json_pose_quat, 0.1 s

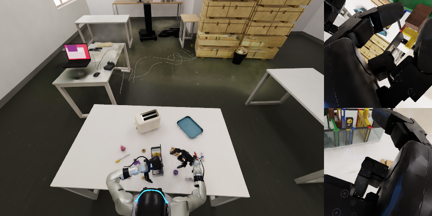R 283 -128 150, -42 90 -13, 89 44 15, 88, tips -2 31 132, -4 134 128, -40 44 61. L 256 4 88, 26 5 -96, -17 99 0, 29, tips -3 -67 131, -3 -102 133, -41 -42 56. Camera -64 -54 1088, 67 3 -74, 4 -100 0
{"right": {"position": [0.283, -0.128, 0.150], "rotation": [0.531, -0.353, -0.662, -0.394], "gripper": 0.088, "thumb": [-0.002, 0.031, 0.132], "index": [-0.004, 0.134, 0.128], "middle": [-0.040, 0.044, 0.061]}, "left": {"position": [0.256, 0.004, 0.088], "rotation": [0.133, -0.082, 0.988, 0.013], "gripper": 0.029, "thumb": [-0.003, -0.067, 0.131], "index": [-0.003, -0.102, 0.133], "middle": [-0.041, -0.042, 0.056]}}

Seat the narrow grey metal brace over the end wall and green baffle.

{"right": {"position": [0.265, -0.152, 0.128], "rotation": [0.434, -0.459, -0.703, -0.325], "gripper": 0.075, "thumb": [-0.001, 0.036, 0.132], "index": [-0.004, 0.131, 0.128]}, "left": {"position": [0.249, 0.003, 0.115], "rotation": [0.136, -0.083, 0.987, 0.010], "gripper": 0.037, "thumb": [-0.003, -0.068, 0.131], "index": [-0.003, -0.101, 0.133]}}
